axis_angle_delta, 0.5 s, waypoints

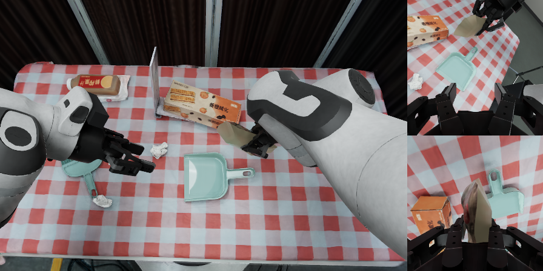R 480 -165 143, 5 45 -89, -97 24 7, 28. L 384 76 256, 3 -70 -71, -71 -52 47, 58. Camera 176 -57 872, 40 1 -92, 4 -100 1

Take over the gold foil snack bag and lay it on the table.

right position: -4.1 6.7 1.5; rotation: 0.76 -0.25 0.60 11.5; gripper: 2.8
left position: 0.3 -0.3 -0.3; rotation: -0.04 0.71 0.70 34.7; gripper: 5.8
